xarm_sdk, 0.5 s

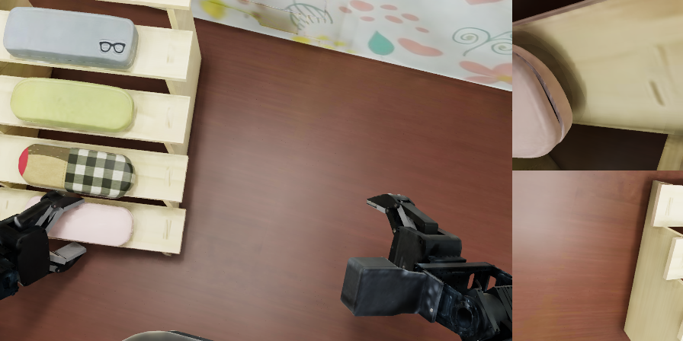R 295 -93 207, 33 52 -79, 90 7 42, 80. L 226 305 65, 62 -43 -66, 75 9 65, 81. Camera 163 16 932, 23 6 -97, 26 -96 0
right.set_servo_cartesian([294.7, -93.0, 206.5, 152.0, -26.6, 107.8])
right.set_gripper_position(636)
left.set_servo_cartesian([226.1, 305.1, 65.3, 135.1, 22.2, 76.5])
left.set_gripper_position(644)

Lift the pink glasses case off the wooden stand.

right.set_servo_cartesian([294.7, -92.8, 206.6, 152.0, -26.6, 107.9])
right.set_gripper_position(637)
left.set_servo_cartesian([209.5, 302.5, 65.5, 139.0, 23.8, 77.9])
left.set_gripper_position(639)
